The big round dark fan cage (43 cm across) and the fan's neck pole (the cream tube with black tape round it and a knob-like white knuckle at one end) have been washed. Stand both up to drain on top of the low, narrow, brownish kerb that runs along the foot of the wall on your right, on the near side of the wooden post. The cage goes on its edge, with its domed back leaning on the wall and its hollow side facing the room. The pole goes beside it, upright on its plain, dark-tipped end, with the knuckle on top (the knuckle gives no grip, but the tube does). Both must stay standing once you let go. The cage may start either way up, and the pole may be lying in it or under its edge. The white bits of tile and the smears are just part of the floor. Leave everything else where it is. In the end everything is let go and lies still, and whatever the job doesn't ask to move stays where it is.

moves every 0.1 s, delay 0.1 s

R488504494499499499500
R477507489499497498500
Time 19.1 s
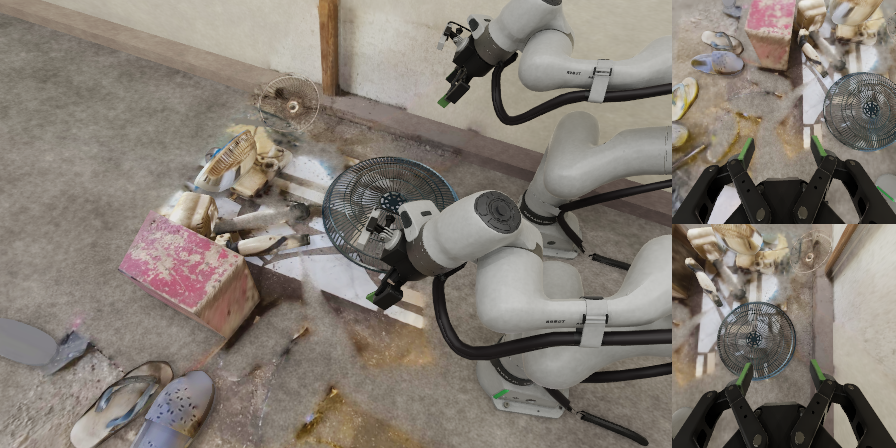C555 R570716501457589516533499594090e704670436 L520717365457589515536502593090e665670329

R464511482498495497500
R455513478498495497500
R450512476496495497500
R448510476496496496500
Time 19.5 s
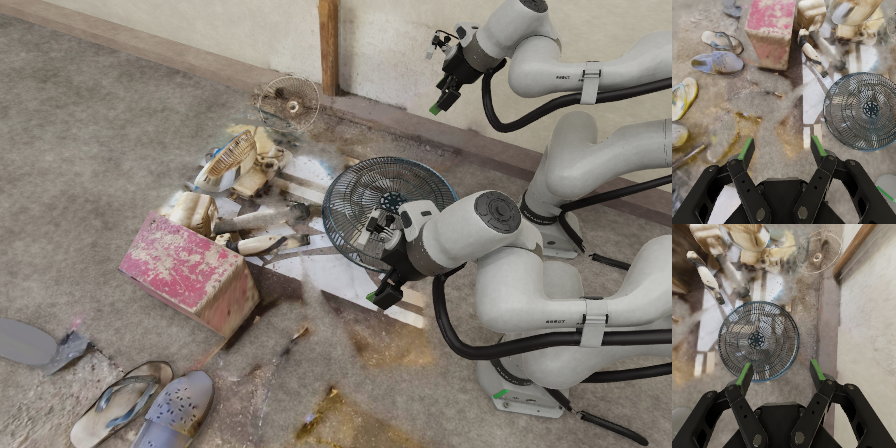C555 R563720497458590514528498596090e700665439 L520717365457589515536502593090e665670329

R448509476496496496500
R448509477496496496500
R448509476495496497500
R448509476495496497500
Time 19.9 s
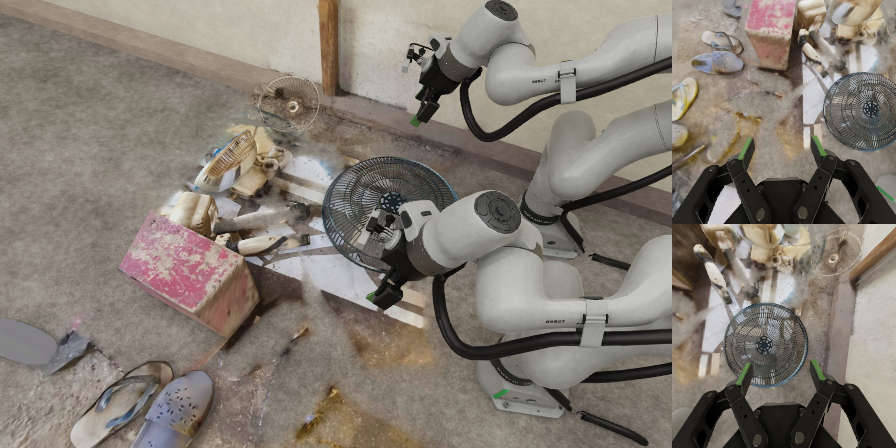C555 R550725491461592511522498597090e688655446 L520717365457589515536502593090e665670329

R448509476495496497500
R448510476496496497500
R448511475496496497500
R448511475496496497500
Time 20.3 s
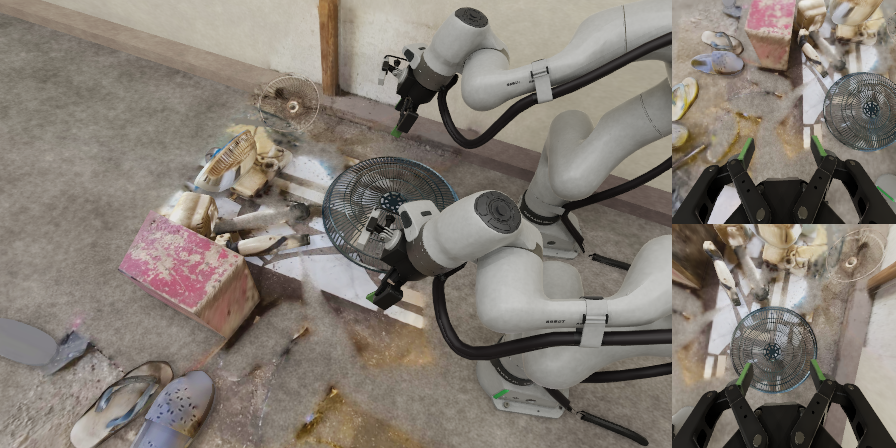C555 R538729485464593506517500599090e675648451 L520717365457589515536502593090e665670329

R448512475495497497500
R448513476495497497500
R449513476496497497500
R449514476496496497500
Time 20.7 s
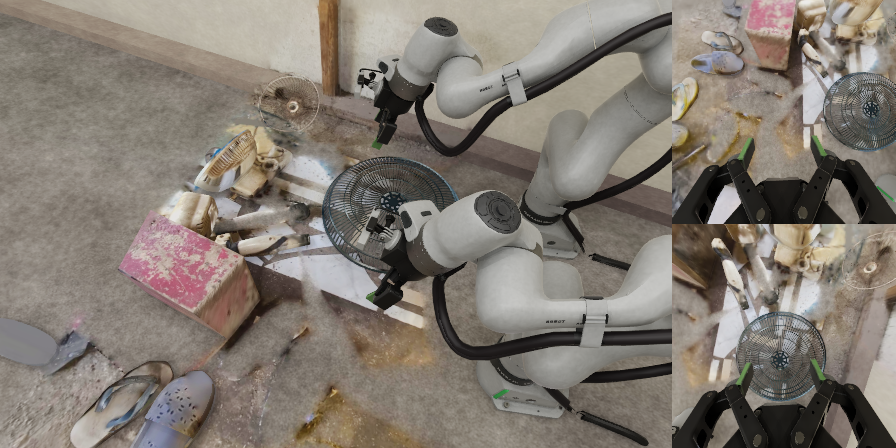C555 R525733479467594502511501599090e660644455 L520717365457589515536502593090e665670329

R449515475496496497500
R449515475496496498500
R449516476496496498500
R449517476496496498500
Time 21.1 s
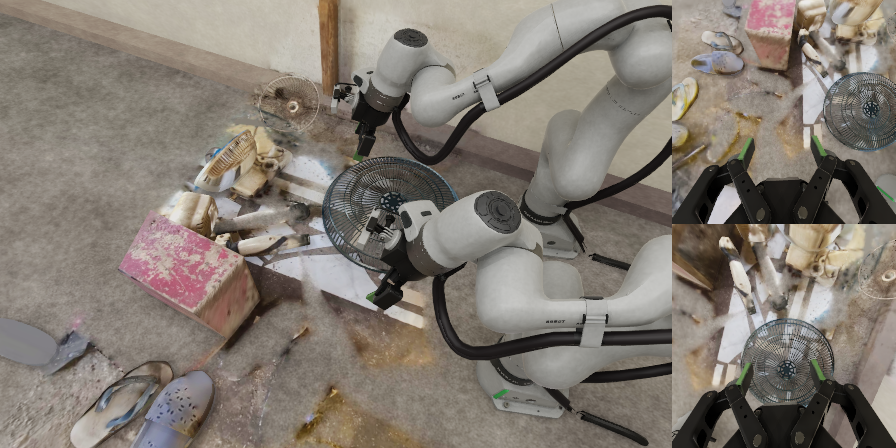C555 R513739473470596499507503600090e645643457 L520717365457589515536502593090e665670329

R450517476496496498500
R450518476496496498500
R450518476496495498500
R450519477496495498500
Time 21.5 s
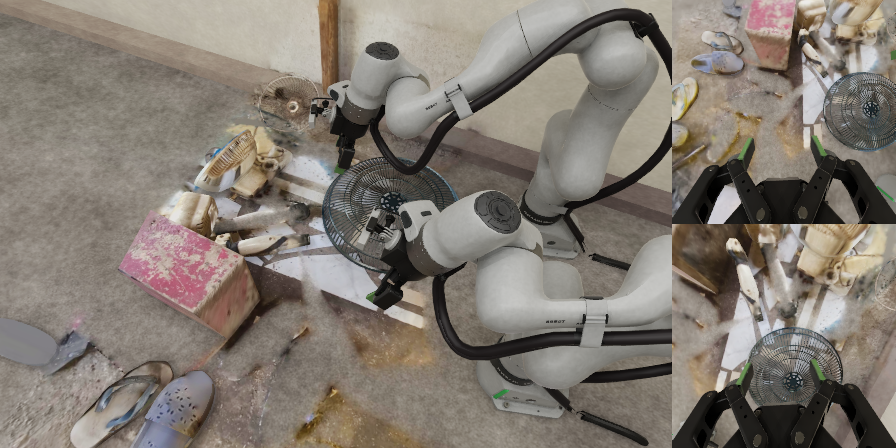C555 R500745467473596497503504600090e630645459 L520717365457589515536502593090e665670329

R450519477496495498500
R451520477496495497500
R452520476496495497500
R453521476496494497500
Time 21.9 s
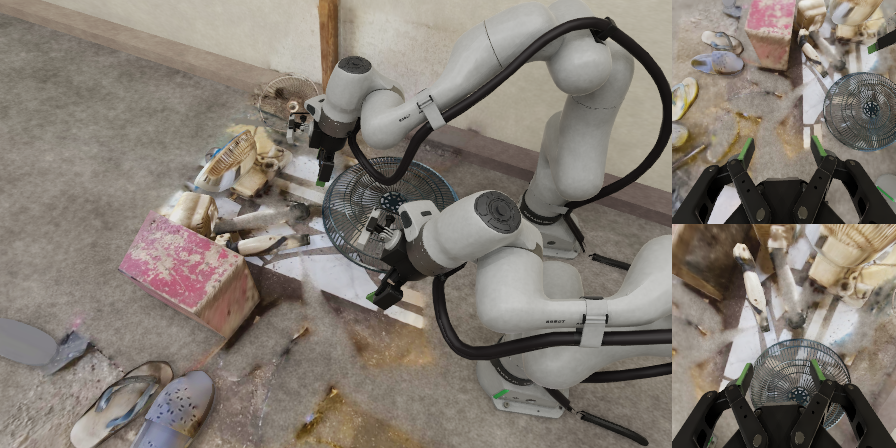C555 R488751461476597494500506600090e616649459 L520717365457589515536502593090e665670329

R453521476496494497500
R454521476496494497500
R454521476496494497500
R453521476496494497500
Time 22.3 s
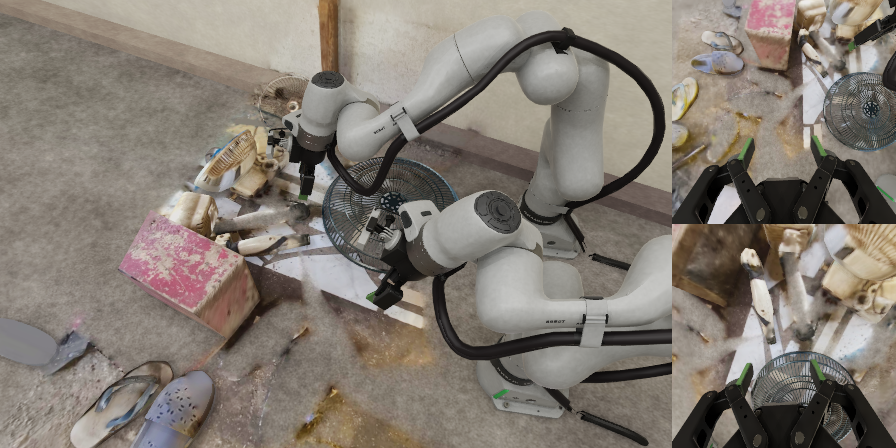C555 R476759455479597492495508600090e603656459 L520717365457589515536502593090e665670329

R453521477496495497500
R453522477496495497500
R453522477497494497500
R455521478497494498500
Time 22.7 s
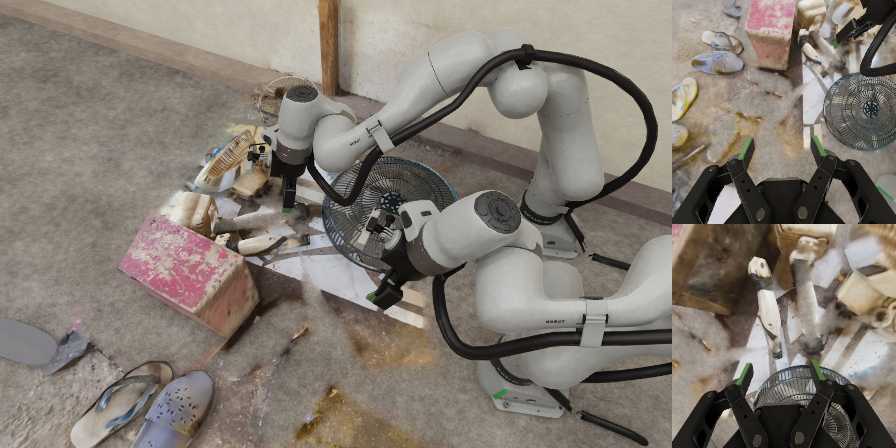C555 R465766450482598489492510599090e591666459 L520717365457589515536502593090e665670329

R464514483497495499500
R468512486498496499500
R473508488498496499500
R476506488498496499500
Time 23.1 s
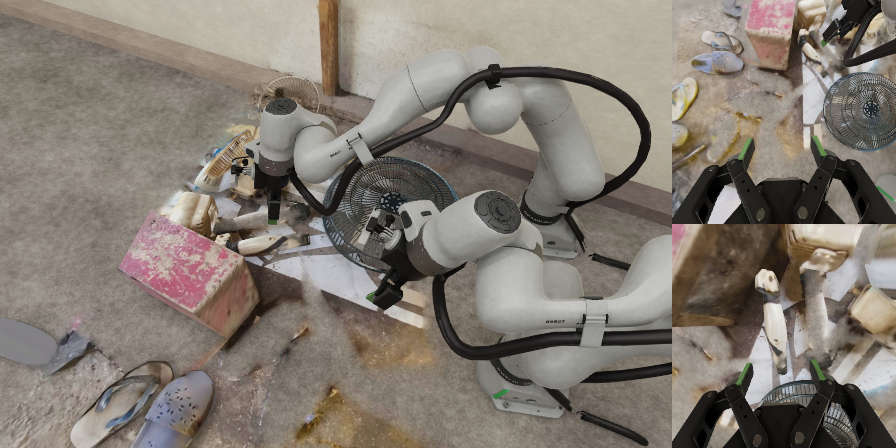C555 R456772445484598487489512599090e582676458 L520717365457589515536502593090e665670329

R478505489498496499500
R481505490499497499500
R483504492499497499500
R485503493
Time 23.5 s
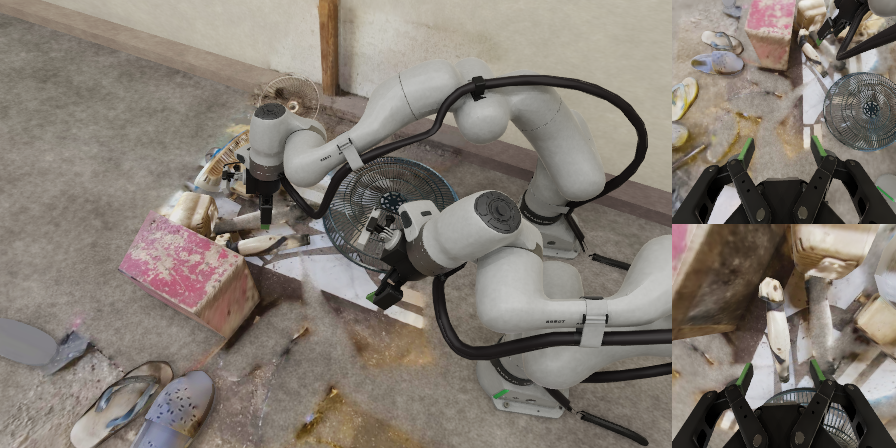C555 R451775443485598485487513598090e577682458 L520717365457589515536502593090e665670329

R486502493
R487502494
R488502494500497499500
R491500495
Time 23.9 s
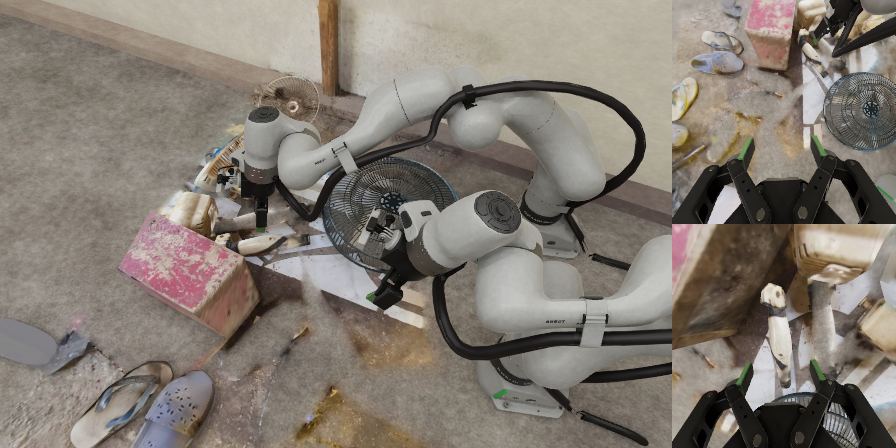C555 R448776442486598484487514598090e575687457 L520717365457589515536502593090e665670329

R492499496
R494498498
R496497499
R497497499
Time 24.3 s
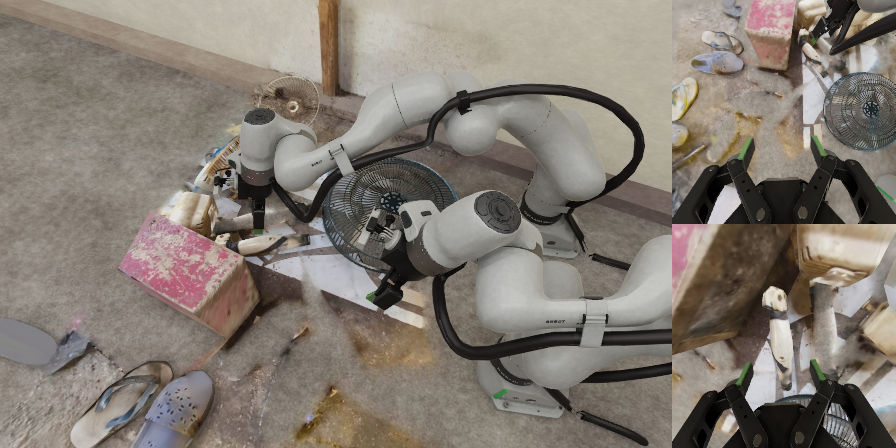C555 R447777441487598484486514598090e573690457 L520717365457589515536502593090e665670329

R498497499
R498497499
R498498499
R498498499
R498498499
R498498499
R498497499
R498498499
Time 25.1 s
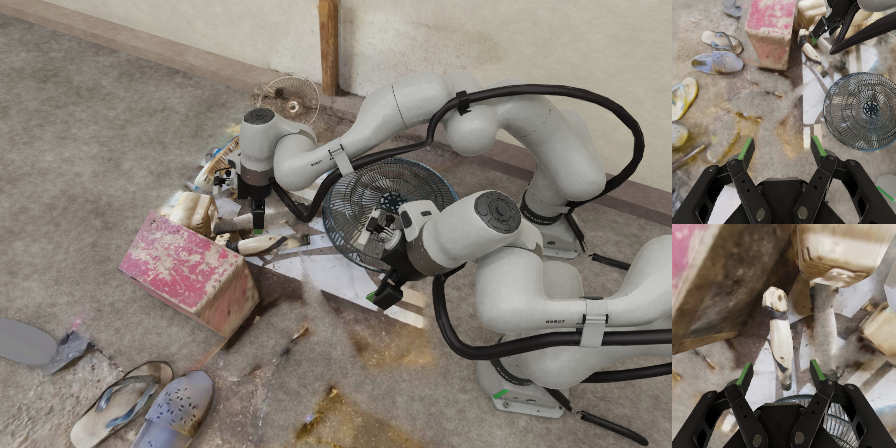C555 R447777441487598484486514598090e573690457 L520717365457589515536502593090e665670329

R498499499
hold
hold
hold
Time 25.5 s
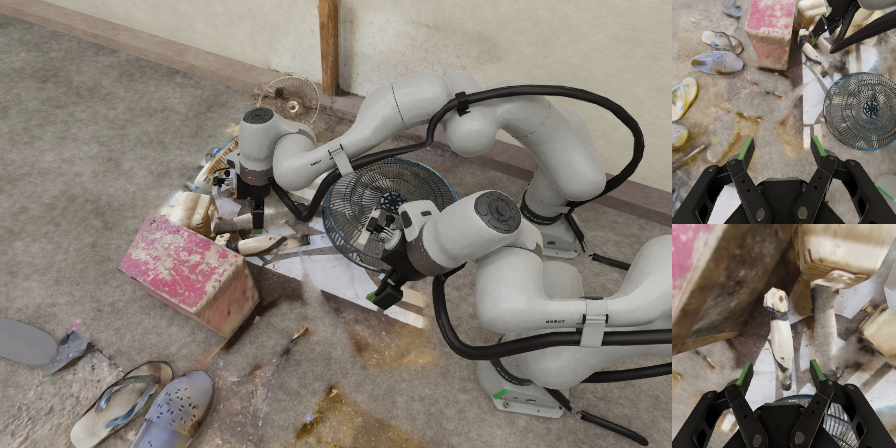C555 R446776440487598484485514598090e573690457 L520717365457589515536502593090e665670329

hold
hold
hold
hold
hold
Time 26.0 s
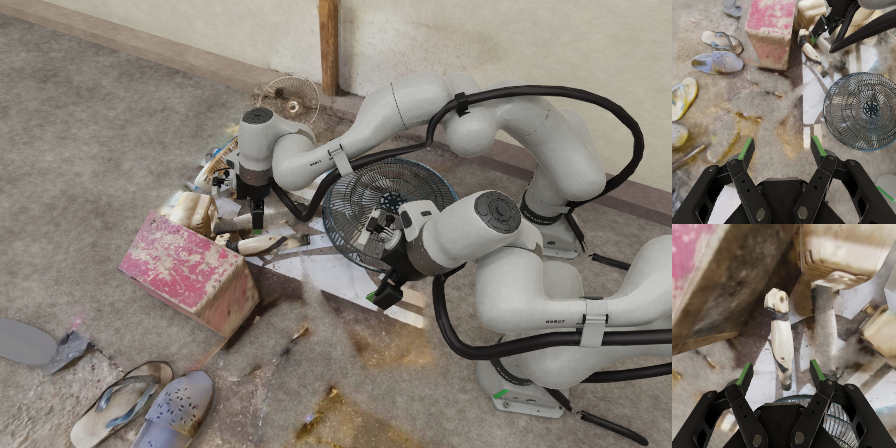C555 R446776440487598484484514598090e573691457 L520717365457589515536502593090e665670329

R499513498
R498525494500499500500
R496538491
R492546489499498501500
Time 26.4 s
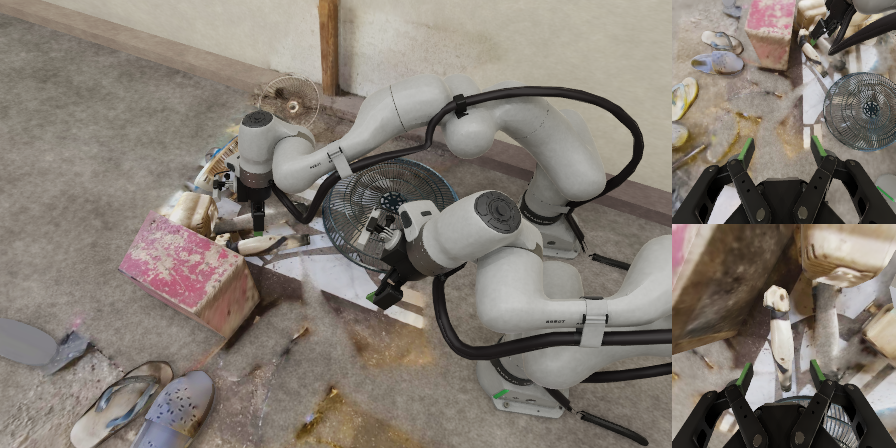C555 R447780440488598484484514598090e572693456 L520717365457589515536502593090e665670329

R491545489
R490540491
R490533494
R490526495
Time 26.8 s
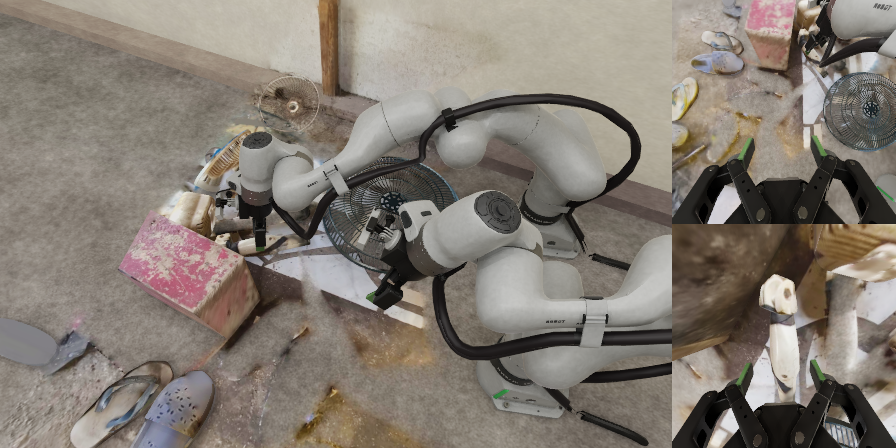C555 R446794437489598484482514597090e569700455 L520717365457589515536502593090e665670329

R490520496
R492512497
R492509497
R493508498
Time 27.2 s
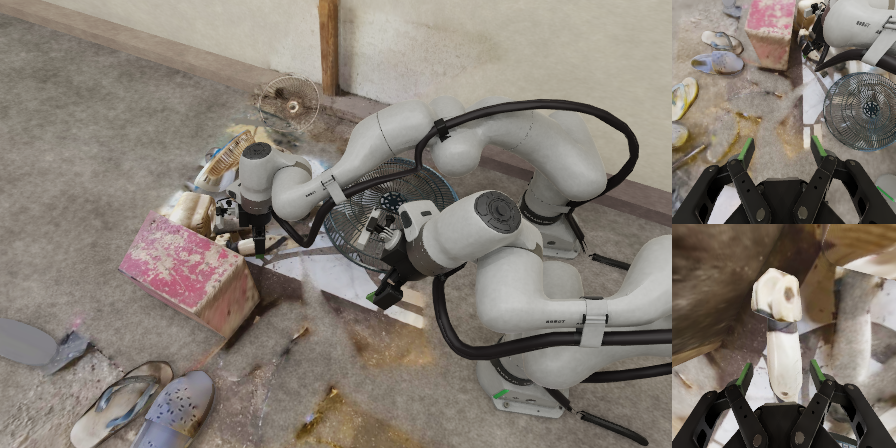C555 R445801435489598483482515597090e568706455 L520717365457589515536502593090e665670329

R494508498
R494509498
R495508498
R494508498
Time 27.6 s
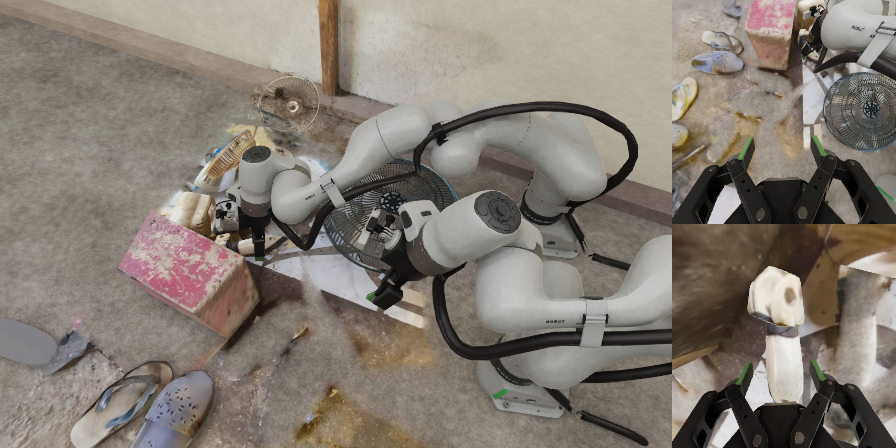C555 R444803435489598483482515597090e567709454 L520717365457589515536502593090e665670329

R494508498
R494506498500500502491
R495504499500500502491
R495502499500501502460
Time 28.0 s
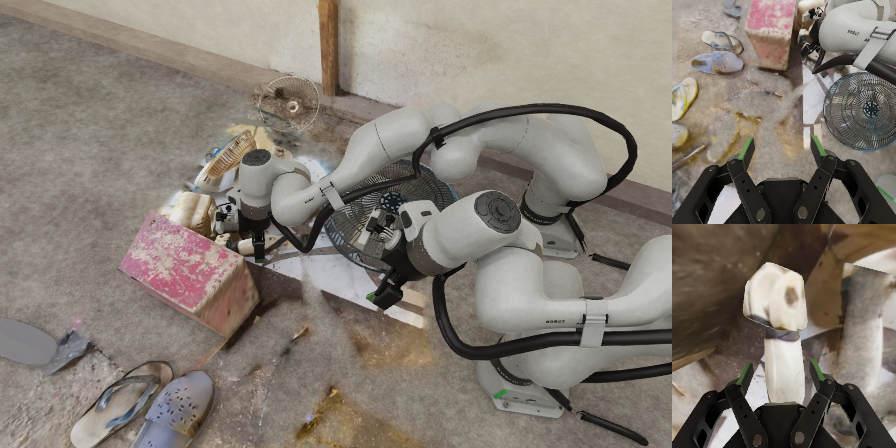C555 R444805435489598483482515597086e567711454 L520717365457589515536502593090e665670329

R496500499500501502460
R496500499500501502460
R496500499500501502460
R498501499500501502460
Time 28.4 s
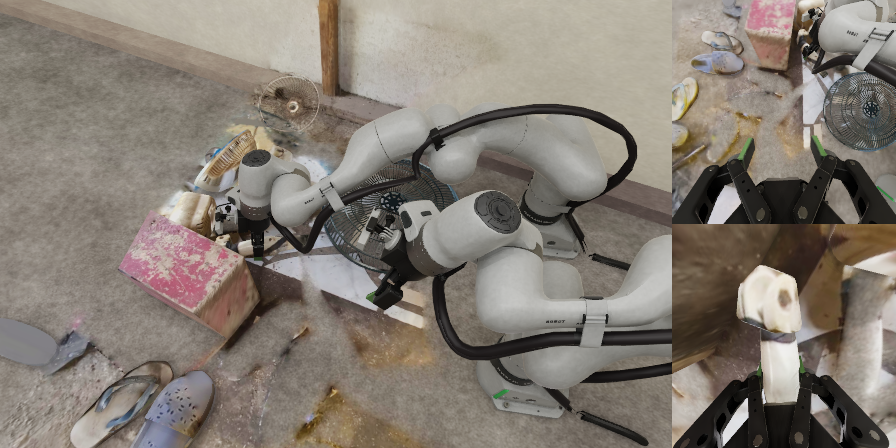C555 R443805435488598484482514597046e567711454 L520717365457589515536502593090e665670329

R499503499500501501460
R500503499500501501460
R500503499500501501460
R500503499
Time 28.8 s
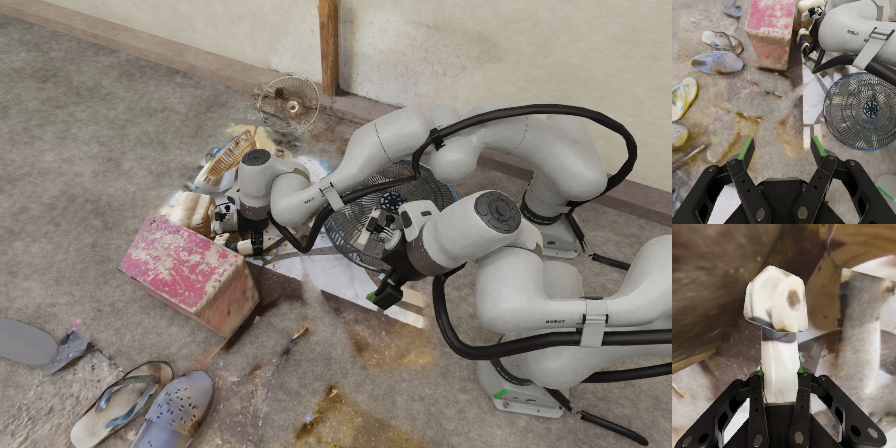C555 R443805435488598484482514597046e567711454 L520717365457589515536502593090e665670329

R500503499
R500503499
R500503499
R500503499
R501503500
R502503500
R502503500
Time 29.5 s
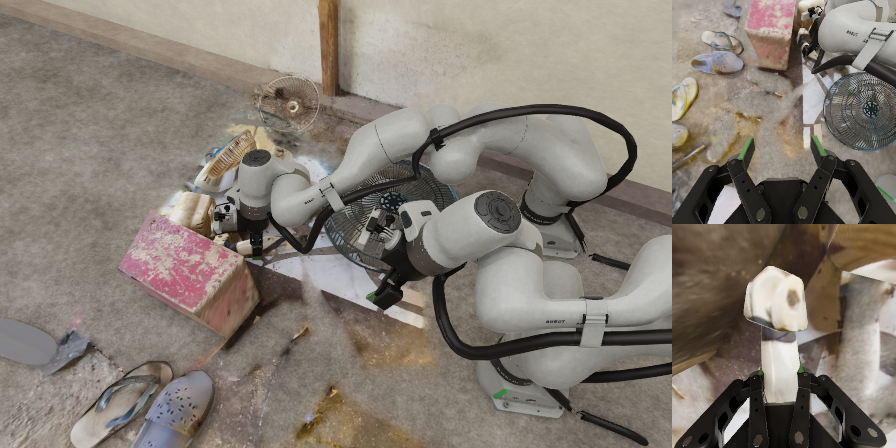C555 R442805434487598484482514597046e567711454 L520717365457589515536502593090e665670329

R502503500
R502503500
R502503500
R502503500
R503503500
R503503500
R504489503
R506475505
R509452509
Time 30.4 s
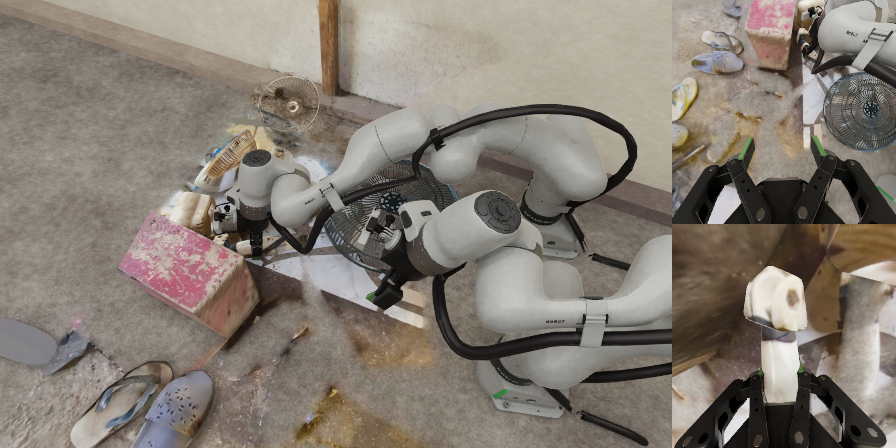C555 R442805434487598484482514597046e567710454 L520717365457589515536502593090e665670329

R511429513
R517413521502502500490
R519429519
R525431523503504499490
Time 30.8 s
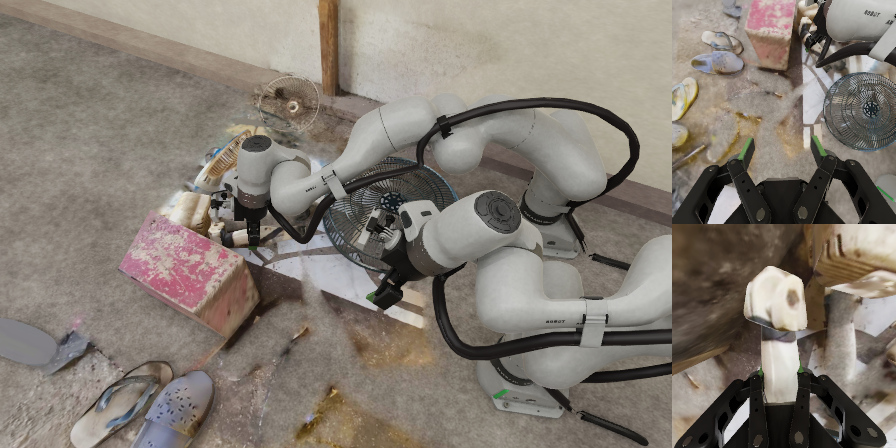C555 R441790436484597484482513597046e569702455 L520717365457589515536502593090e665670329

R532438533506508502490
R537438543510512505490
R540445548512515507490
R544452547513516508490
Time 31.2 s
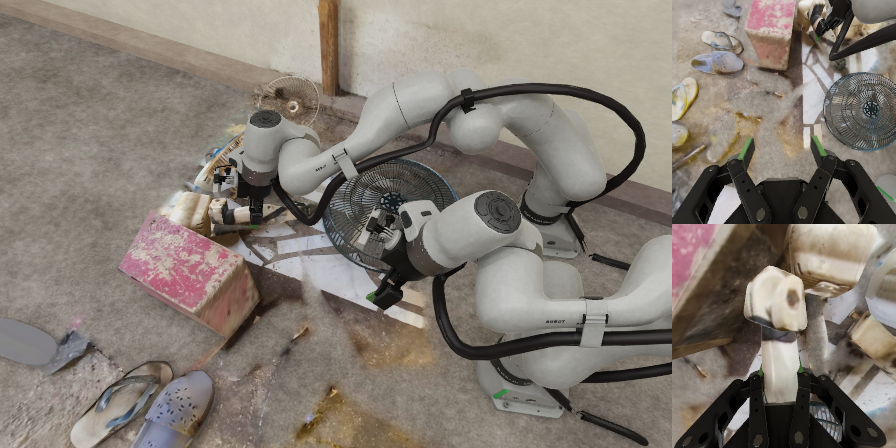C555 R445774445478597491487506599046e576686456 L520717365457589515536502593090e665670329

R541463539511515506490
R540469537510515507490
R537470538511516508490
R532473534510514508490
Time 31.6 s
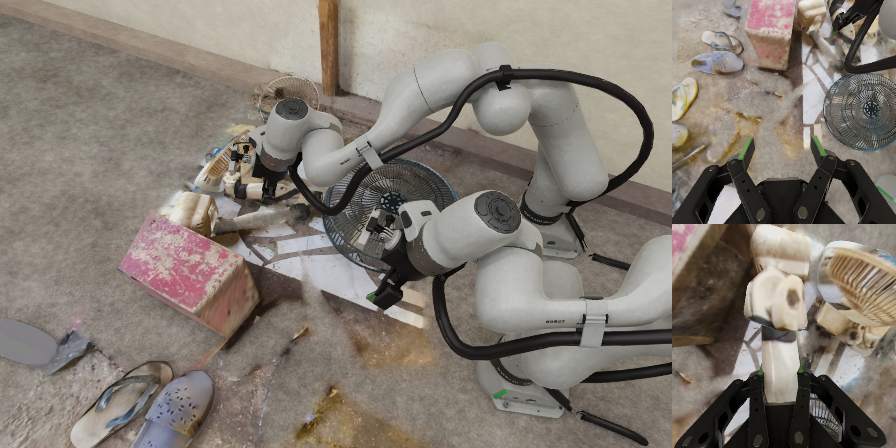C555 R453766457470595507500493600046e586671455 L520717365457589515536502593090e665670329

R532471535510514508490
R532468537510515509490
R529469534508514508490
R530468536509514509490
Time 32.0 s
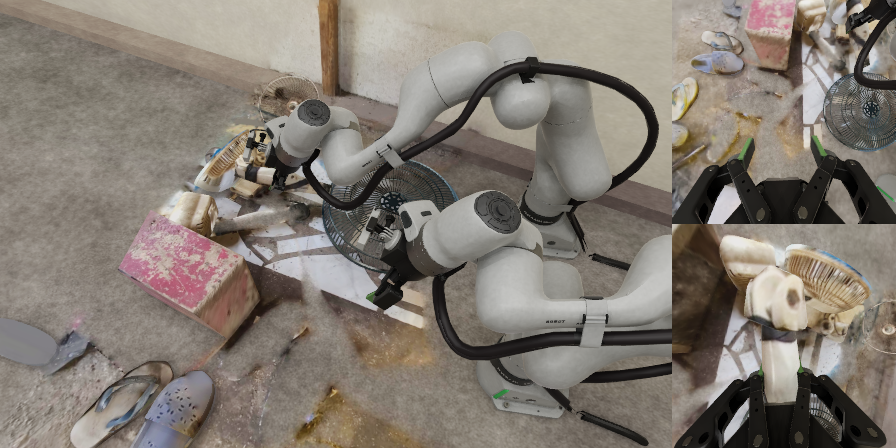C555 R459761467463590522514482597046e593663453 L520717365457589515536502593090e665670329

R531468538509515510490
R528470534508514509490
R529471535508514510490
R529470538509515511490
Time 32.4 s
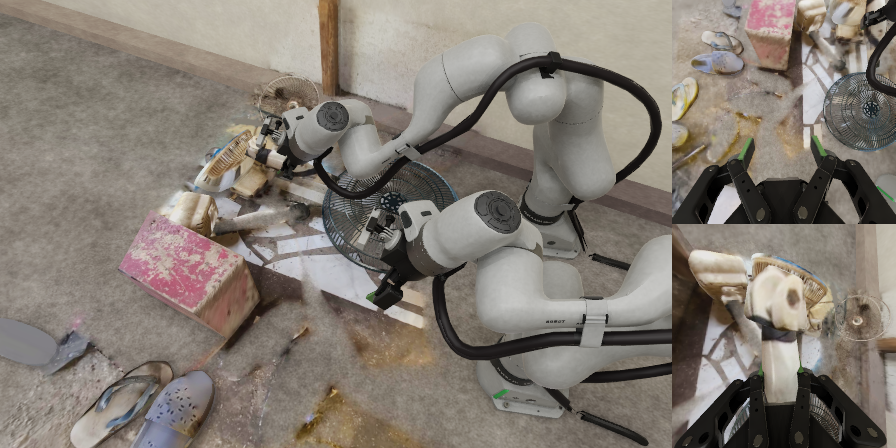C555 R466756478459583538529473592046e600658451 L520717365457589515536502593090e665670329

R526472533508514510490
R527472536508514510490
R527471538509515511490
R524473535508514510490
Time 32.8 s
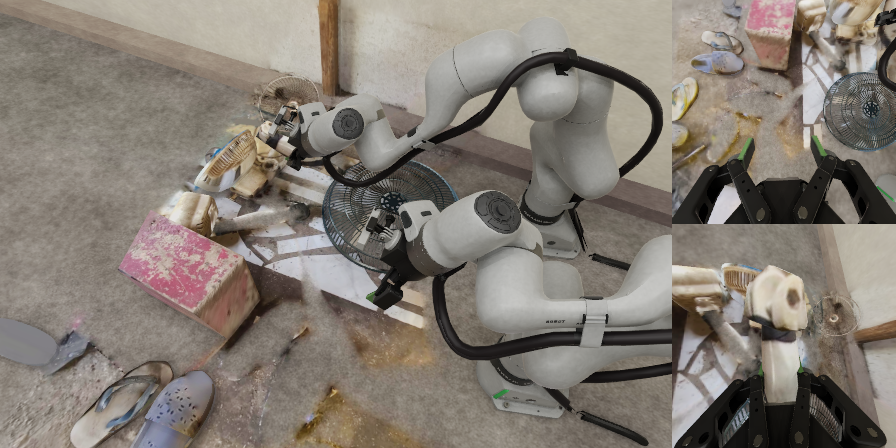C555 R471752486457575549541467585046e604655450 L520717365457589515536502593090e665670329

R527473538509515510490
R528472541510516511490
R525473536509514510490
R526473538509515511490
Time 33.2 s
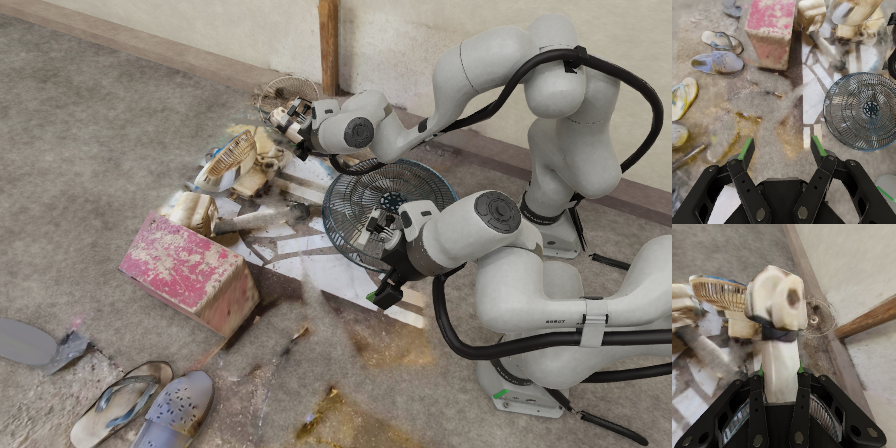C555 R476749496457566562553463576046e607654450 L520717365457589515536502593090e665670329

R527473541511516511490
R523474536509515510490
R524475539510515511490
R525474542511516513490
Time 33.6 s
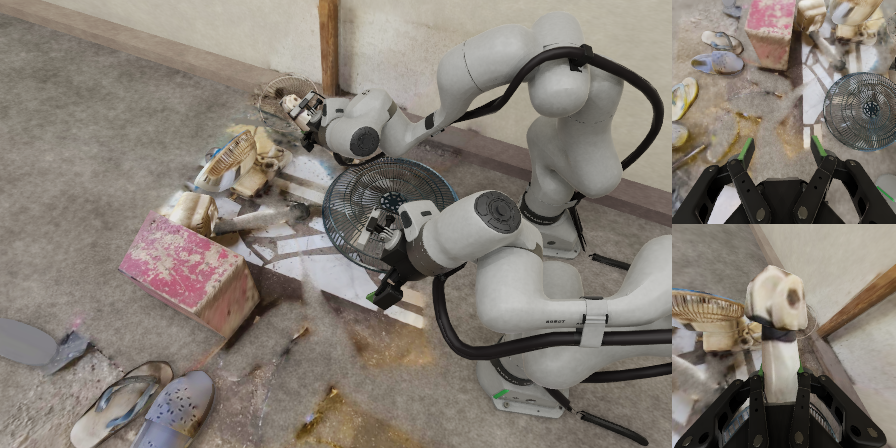C555 R482747506460556573565461565046e609653450 L520717365457589515536502593090e665670329

R522475537510514511490
R524477539511515512490
R524477542512516513490
R520478536511513511490
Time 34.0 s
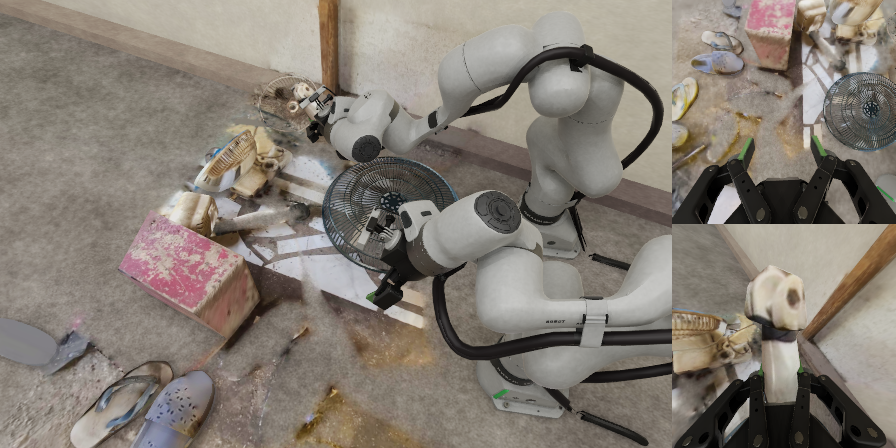C555 R488745516466545583576462552046e609653450 L520717365457589515536502593090e665670329

R520480539512514512490
R520481542514515513490
R516482537513514511490
R517484539514514512490
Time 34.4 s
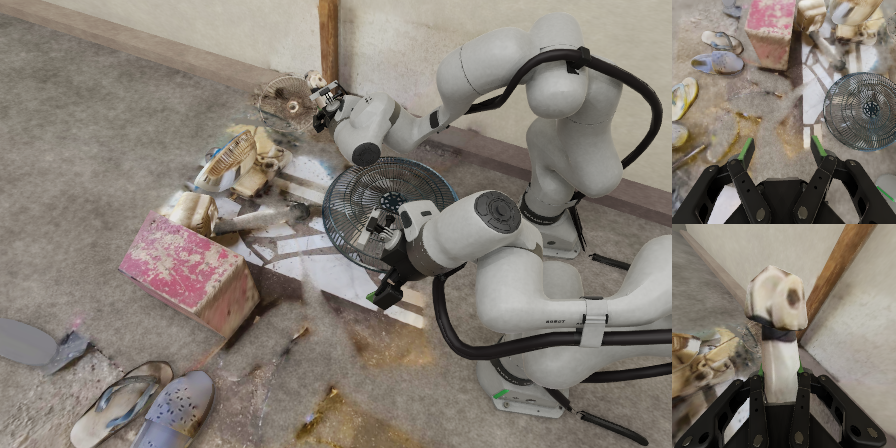C555 R496744527474532591586465537046e607654449 L520717365457589515536502593090e665670329

R518484543515515513490
R514482537514513512490
R514483541515514512490
R514482544516515513490
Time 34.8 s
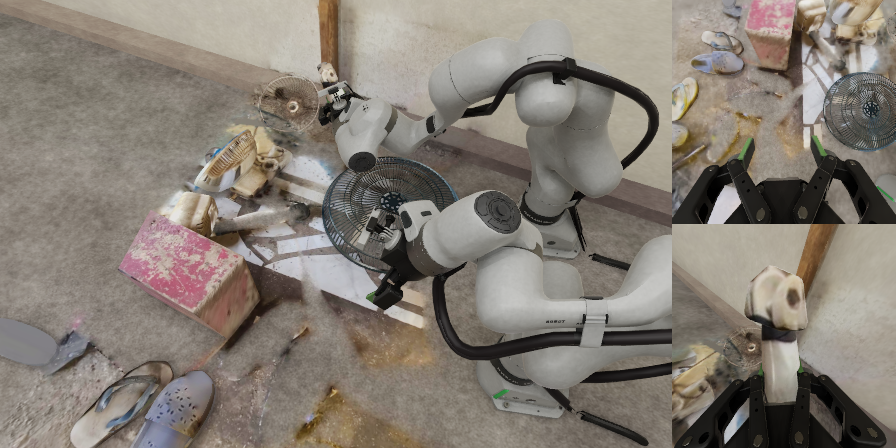C555 R501745535482522596592469524046e603657447 L520717365457589515536502593090e665670329

R510480539514513511490
R511482543515514512490
R513482546516515513490
R511482539514514512490
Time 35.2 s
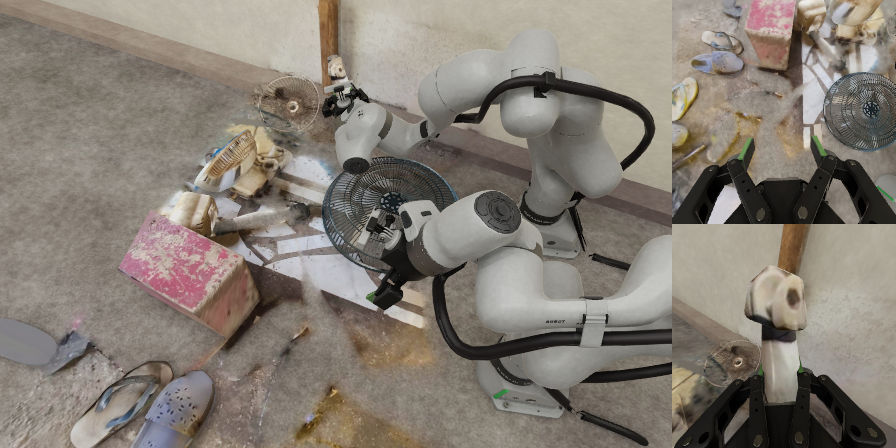C555 R506745544492510599596475510046e597662446 L520717365457589515536502593090e665670329

R513485541514515512490
R516486543514517513490
R516486538513516512490
R517490540513515512490
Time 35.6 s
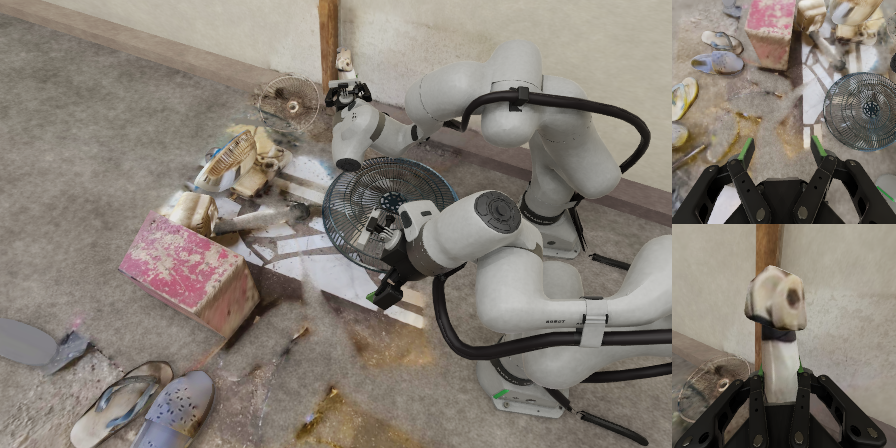C555 R511745555503498600599483497046e589668446 L520717365457589515536502593090e665670329

R518493542513515512490
R519494542512515512490
R519498544511513510490
R517500541509510508490
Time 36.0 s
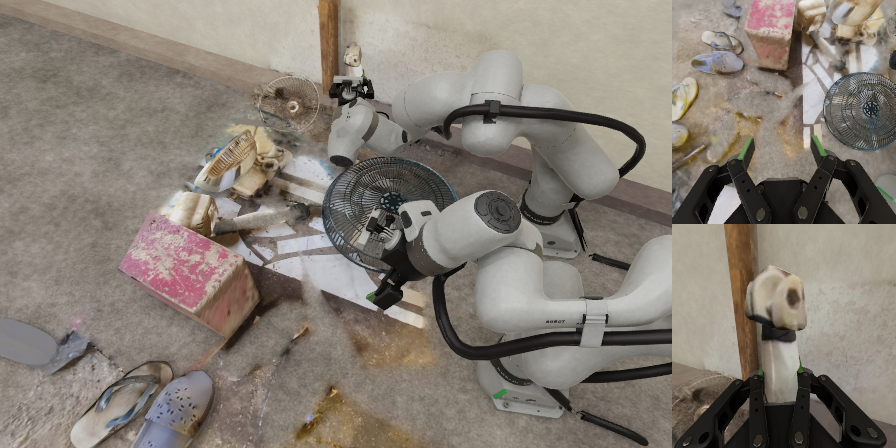C555 R516747566513490599599492486046e582676448 L520717365457589515536502593090e665670329

R516501536508509507490
R512497525506507506490
R509496521504506506490
R507496517503505505490
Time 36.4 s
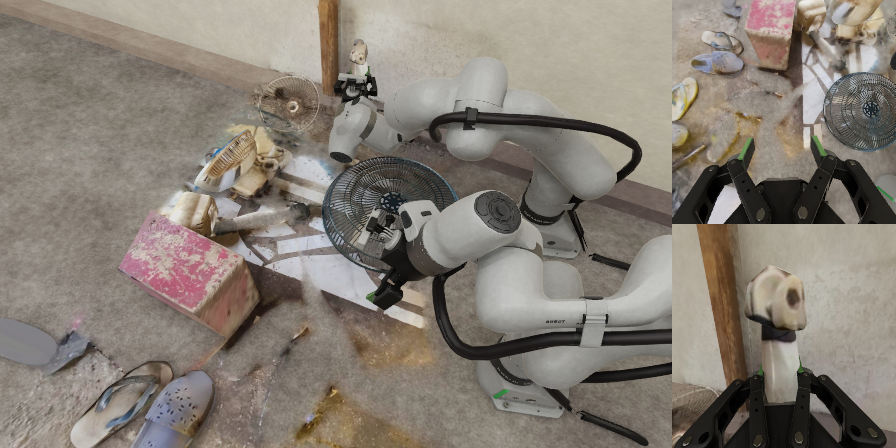C555 R520751576518486597598495481046e577683451 L520717365457589515536502593090e665670329

R507496517502504505490
R507496516502504505490
R507494515503504505490
R506493514503504505490
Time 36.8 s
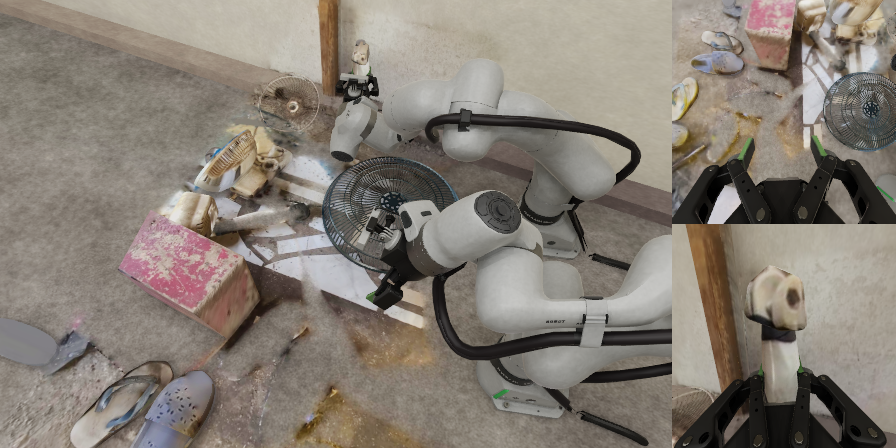C555 R522754579519486597598495480046e576685453 L520717365457589515536502593090e665670329

R505492514503504504490
R504492514503503504490
R504492514503503504490
R503490512503503504490
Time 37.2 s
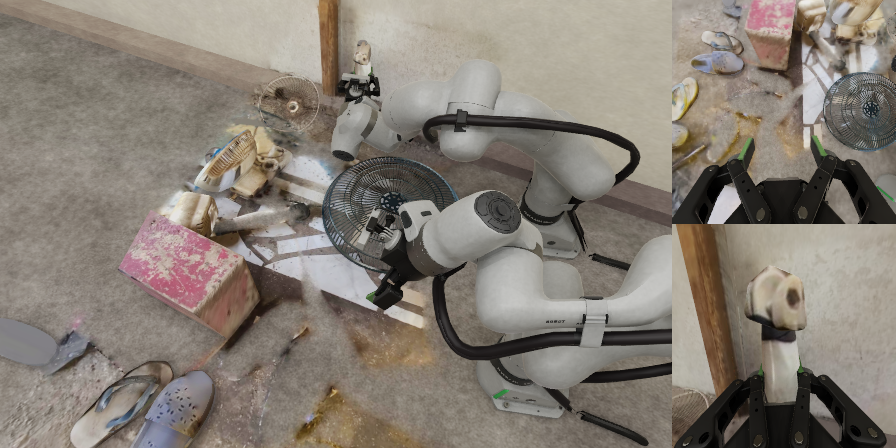C555 R524756581520486597598496480046e575687454 L520717365457589515536502593090e665670329

R502488509503503504490
R500486507503503504490
R500485506503503505490
R500485506503503504490
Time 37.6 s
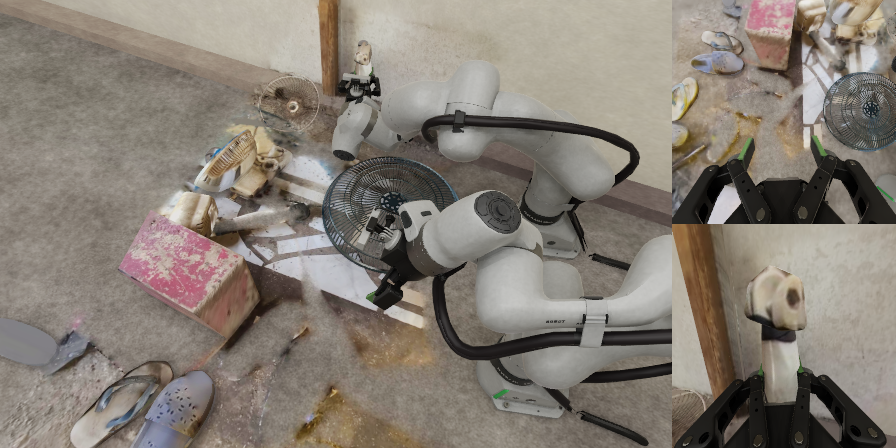C555 R524757582520486597598496479046e574687455 L520717365457589515536502593090e665670329

R501486506503503504490
R502486506503503504490
R502486506503503504490
R502486506503503504490
R502486506503503504490
R502486506503503504490
R502487506503503504490
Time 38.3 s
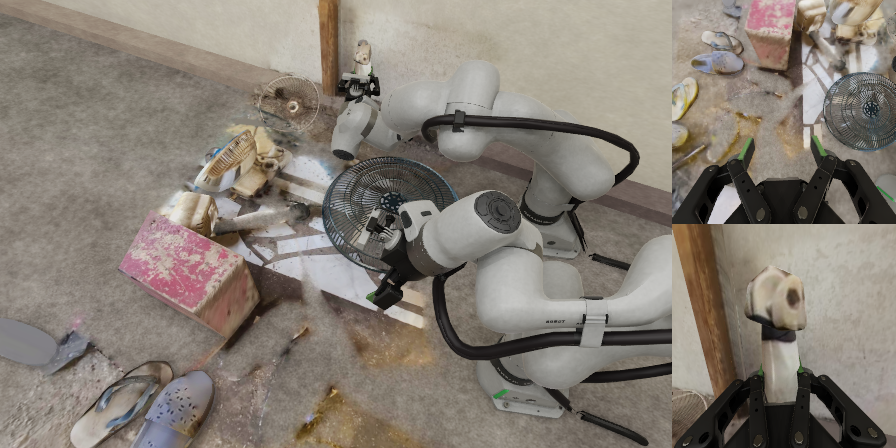C555 R523756583520486597598497479046e574687455 L520717365457589515536502593090e665670329

R503490504502503503490
R502494502
R503496499
R503497499
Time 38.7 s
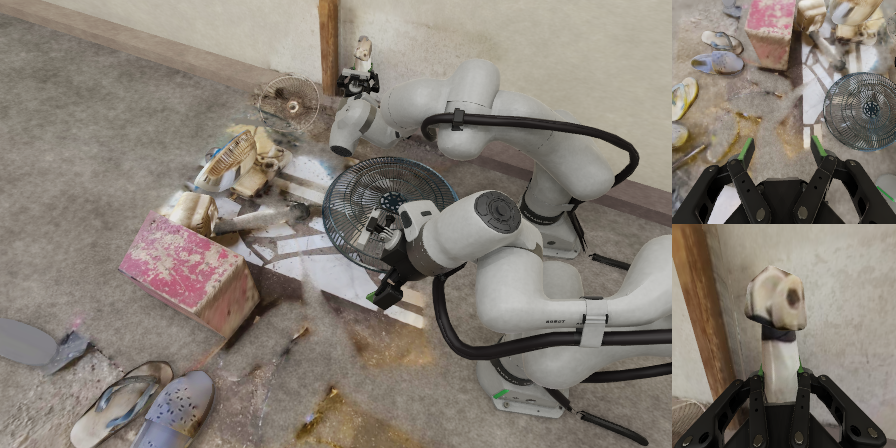C555 R523754584521485596598499478046e574687456 L520717365457589515536502593090e665670329

R503497498
R503497498
R503500498
R503503498
R503504498
R502507498
R502508498
R501508498
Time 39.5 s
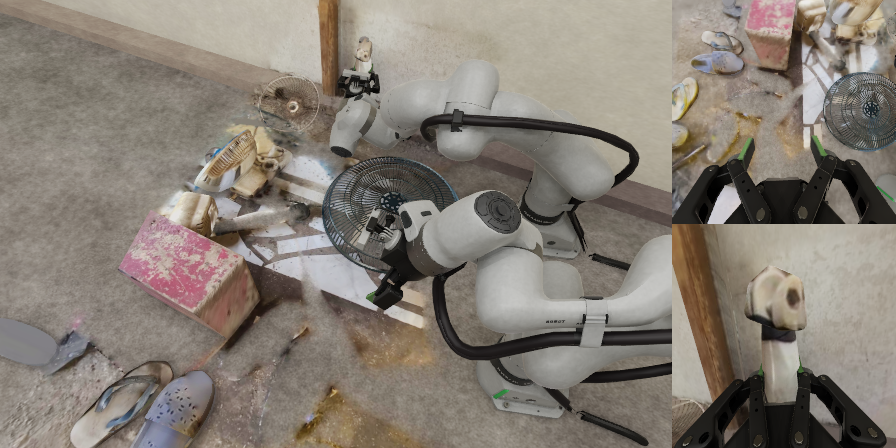C555 R524756584522485596598499478046e574688456 L520717365457589515536502593090e665670329

R501508499
R501509499
R501508499
R501508499
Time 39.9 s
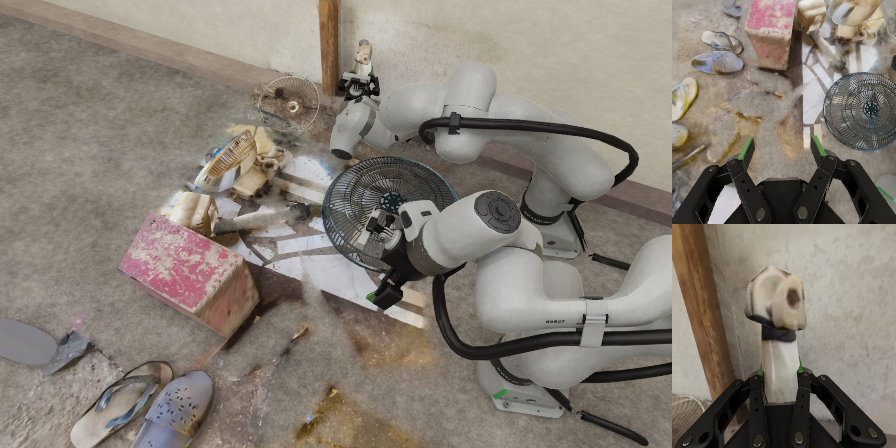C555 R524758584522484596598499478046e573690456 L520717365457589515536502593090e665670329

R501509499
R501507499
R501508499
R502509499e496511496
